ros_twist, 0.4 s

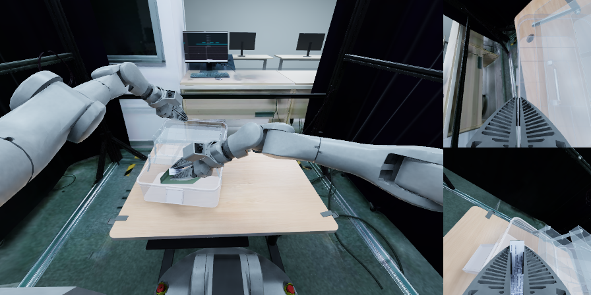R 372 195 138, 22 79 -58, 84 15 53, 23. L 683 200 214, 57 -41 -71, -75 9 -65, 3. Base. Camera -126 23 574, 84 0 -54, 0 -100 1

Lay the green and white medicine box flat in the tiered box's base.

right_twist: {linear: {x: 0.029, y: 0.035, z: -0.049}, angular: {x: -0.04, y: -0.18, z: 0.29}}
right_gripper: {position: 0.015}
left_twist: {linear: {x: 0.000, y: 0.000, z: 0.000}, angular: {x: 0.00, y: 0.00, z: 0.00}}
left_gripper: {position: 0.001}
cmd_vel: {linear: {x: 0.000, y: 0.000}, angular: {z: 0.000}}
